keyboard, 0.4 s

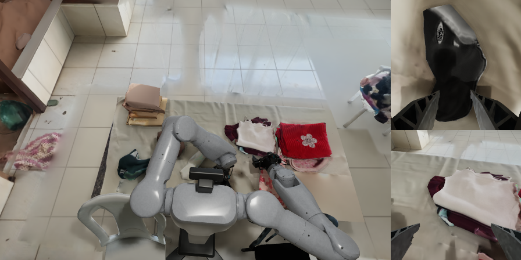R 373 1119 516, -15 59 80, 98 0 18, 82. L 152 1227 446, 0 100 0, -93 0 -36, 36. Camera 1292, 1 86 51, 100 -1 0

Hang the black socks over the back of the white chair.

L> f10
